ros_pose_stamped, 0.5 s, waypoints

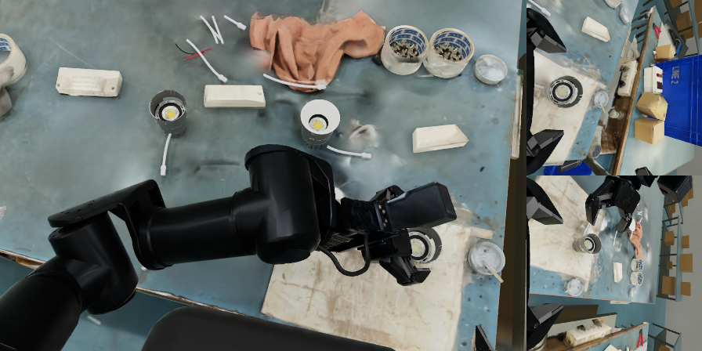R 257 -328 189, 79 23 -57, 28 -96 0, 107. L 363 -202 144, 26 -72 -64, -94 -34 0, 107. Camera 129 14 847, 37 6 -93, 22 -98 2
right_pose: {position: {x: 0.2572, y: -0.3277, z: 0.1889}, orientation: {x: -0.878, y: -0.124, z: -0.458, w: 0.065}}
right_gripper: {position: 0.1066}
left_pose: {position: {x: 0.3633, y: -0.2023, z: 0.1442}, orientation: {x: 0.743, y: -0.519, z: 0.346, w: 0.241}}
left_gripper: {position: 0.1066}

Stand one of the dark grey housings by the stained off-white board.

left_pose: {position: {x: 0.3718, y: -0.2267, z: 0.0814}, orientation: {x: 0.745, y: -0.517, z: 0.346, w: 0.240}}
